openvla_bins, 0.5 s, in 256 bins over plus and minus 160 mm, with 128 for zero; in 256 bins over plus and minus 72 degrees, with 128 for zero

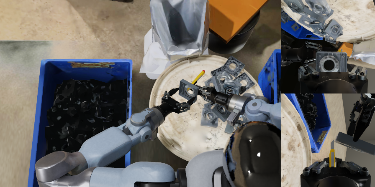R 214 -24 1654, -81 -33 48, -25 -55 -80, 16. L 189 -2 1594, 68 -46 58, -74 -45 51, 80. Camera 1718, 0 -36 -93

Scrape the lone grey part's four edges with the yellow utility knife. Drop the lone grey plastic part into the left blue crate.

138 134 121 128 128 128 0 128 127 128 128 128 128 99
